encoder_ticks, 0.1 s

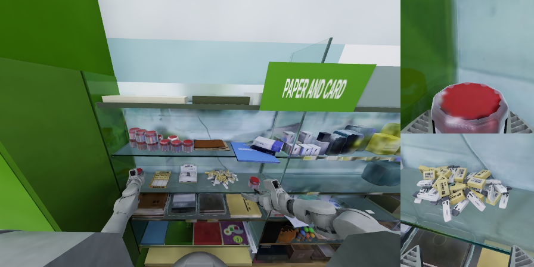R joints -123 -59 12 -124 55 -26 -4, 264 -283 116, 77 28 -57, 34 -94 0, 87. L joints 69 7 -15 -57 -5 2 7, 487 498 54, 86 39 -32, 41 -91 0, 70. Base. Camera -231 25 675, 93 -1 -35, -1 -100 2
653,1382,2186,634,2669,1752,2006,87,2837,2126,1883,1399,1986,2066,2131,70,0,0,2048

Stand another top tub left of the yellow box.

653,1382,2186,634,2669,1752,2006,88,2818,2129,1884,1442,1989,2042,2128,66,0,0,2048
